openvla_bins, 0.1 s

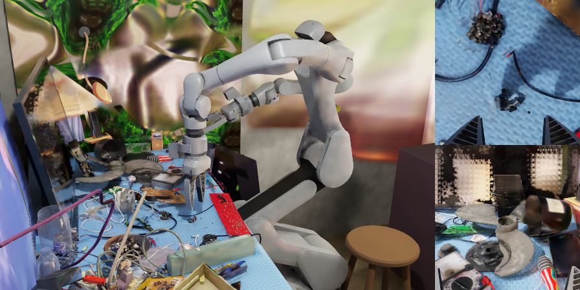R -71 -79 2080, -88 45 -16, -32 -31 90, 119. L -74 191 1648, 0 94 35, 50 -30 81, 58. Camera 817, 0 -94 -34

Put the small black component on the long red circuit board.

128 128 128 128 128 128 252 126 131 129 128 131 129 124
